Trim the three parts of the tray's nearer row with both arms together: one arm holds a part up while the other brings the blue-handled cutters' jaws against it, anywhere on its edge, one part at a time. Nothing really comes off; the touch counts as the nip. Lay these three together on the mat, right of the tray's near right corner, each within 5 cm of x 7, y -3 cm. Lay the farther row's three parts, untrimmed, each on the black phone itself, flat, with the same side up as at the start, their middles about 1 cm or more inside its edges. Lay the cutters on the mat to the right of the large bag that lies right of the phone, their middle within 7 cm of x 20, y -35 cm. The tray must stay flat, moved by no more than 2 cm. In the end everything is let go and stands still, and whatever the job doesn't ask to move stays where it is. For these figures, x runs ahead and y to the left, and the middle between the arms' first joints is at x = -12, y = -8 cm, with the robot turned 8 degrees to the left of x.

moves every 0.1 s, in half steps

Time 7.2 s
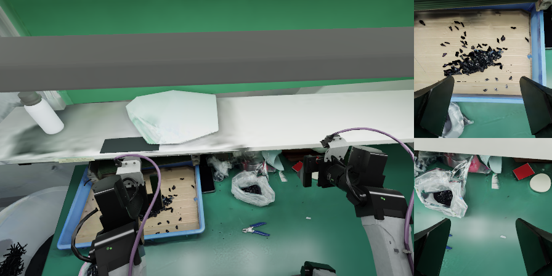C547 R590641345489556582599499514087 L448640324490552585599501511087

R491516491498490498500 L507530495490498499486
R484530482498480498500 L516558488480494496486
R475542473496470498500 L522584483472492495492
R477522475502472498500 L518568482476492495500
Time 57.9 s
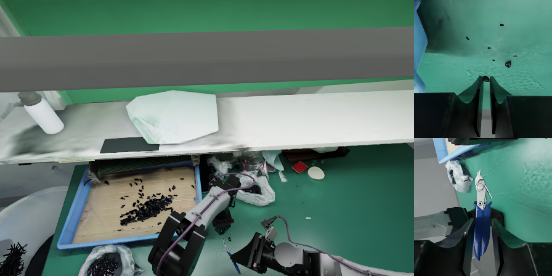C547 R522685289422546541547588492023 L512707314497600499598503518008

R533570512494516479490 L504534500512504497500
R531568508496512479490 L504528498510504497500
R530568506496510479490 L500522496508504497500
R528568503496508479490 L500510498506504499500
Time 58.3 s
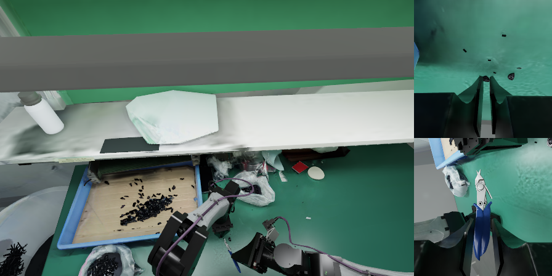C547 R524688290425549544550586490023 L512713313498600502599502517008

R524556503496506483490 L502506500506502499500
R516532502497504490490 L502506500
R506512501 L500510498
R502504502 L500510496
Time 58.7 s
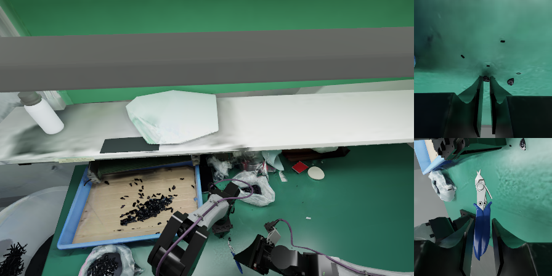C547 R527693290429554545555582487023 L512715313499600504599500517008

L500512496
L499514494
L497510494
L497506494
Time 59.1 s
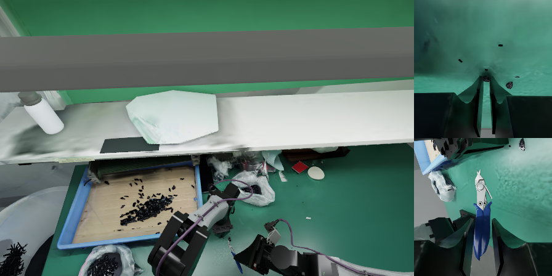C547 R527694291429554545555582487023 L513716314500600506599499517008

L497506492
L495506491
L495506489496502503500
L495504491
L495504491
L495504491
L495504491
L495504491
L495504491
L495504491
L495504491
L495504491
L495504491
L495504491
L495504491496502503510
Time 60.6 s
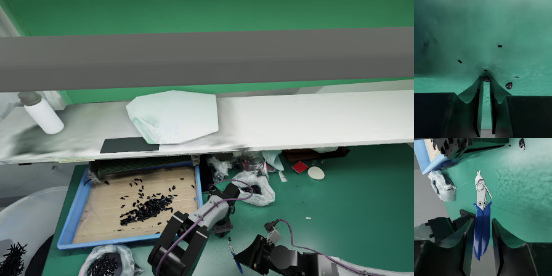C547 R527694290429555545555582487023 L513716314500600506599499516009

L495504491496502503510
L497504492496502503508
L501504494
L503504492
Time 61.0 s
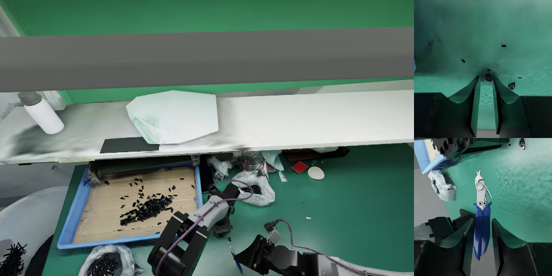C547 R526694290429554544555582487023 L512716314498600506599501516017

L503504492
L504488498
L508472503
L505426505502502500500
L505382509510502501500
L481358506514500502500
